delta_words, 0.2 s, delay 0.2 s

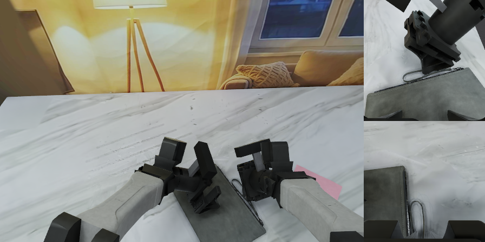R 181 678 385, -22 78 58, 94 2 33, 19. L 73 657 369, 85 51 15, 19 -1 -98, 74. Camera 696, -1 70 71, 100 2 0

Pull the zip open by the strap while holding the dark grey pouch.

R left 2 down 3 away 12 tipaway 2 close 1 L right 1 down 20 tipaway 0
